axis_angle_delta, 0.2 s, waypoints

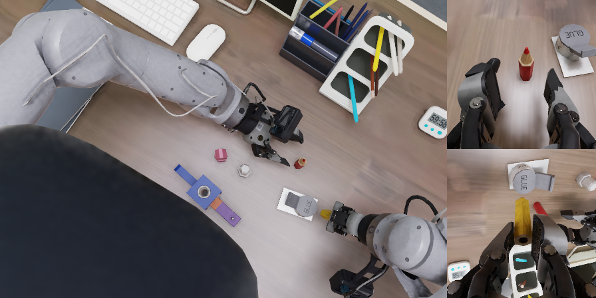R 319 -226 157, 2 31 -95, -21 93 30, 19. L 403 -87 74, 5 -91 -42, -100 -5 -1, 45. Camera 194 -44 967, 15 9 -98, 54 -84 0

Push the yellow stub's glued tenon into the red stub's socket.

right position: 0.0 0.0 0.0; rotation: -0.86 -0.04 -0.51 0.3; gripper: 0.0
left position: 0.3 -2.2 -1.4; rotation: 0.11 0.93 0.35 1.1; gripper: 4.6
